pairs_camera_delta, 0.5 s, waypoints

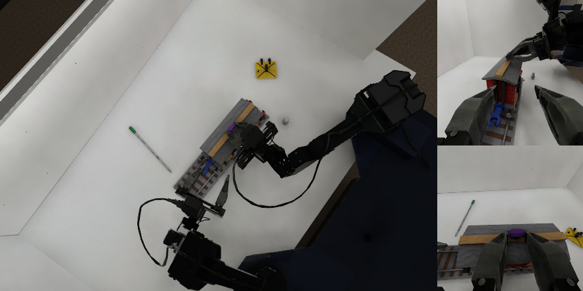R 44 -45 1144, -63 -53 58, 68 -72 8, 26. L -11 83 1143, 46 -85 26, 89 44 -14, 69. Camera 1280, 0 -21 -98

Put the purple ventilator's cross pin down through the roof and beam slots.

R: position x=-1 y=+1 z=+3 rotation rx=+0.0 ry=-0.7 rz=+0.1 grip=-26 | L: position x=+0 y=+0 z=+0 grip=+1
